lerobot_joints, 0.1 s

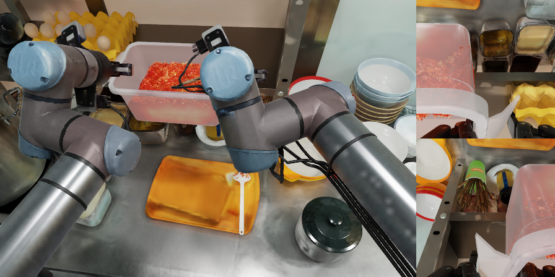R joints 115 -93 94 -135 -112 22, 540 -17 480, 76 -8 -65, 9 100 -1, 44. L joints 68 -106 106 -138 -77 -10, 571 281 476, 76 -7 -64, 9 100 0, 45. Camera -16 7 957, 60 6 -80, 4 -100 -5
{"right_j1.pos": 115.1, "right_j2.pos": -93.4, "right_j3.pos": 94.2, "right_j4.pos": -135.3, "right_j5.pos": -112.5, "right_j6.pos": 21.6, "right_grip.pos": 51, "left_j1.pos": 68.0, "left_j2.pos": -105.6, "left_j3.pos": 105.7, "left_j4.pos": -138.2, "left_j5.pos": -77.3, "left_j6.pos": -10.4, "left_grip.pos": 51}

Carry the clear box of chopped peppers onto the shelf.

{"right_j1.pos": 114.7, "right_j2.pos": -92.9, "right_j3.pos": 93.2, "right_j4.pos": -135.6, "right_j5.pos": -112.1, "right_j6.pos": 21.3, "right_grip.pos": 5, "left_j1.pos": 68.2, "left_j2.pos": -104.6, "left_j3.pos": 104.8, "left_j4.pos": -138.4, "left_j5.pos": -77.6, "left_j6.pos": -10.2, "left_grip.pos": 6}
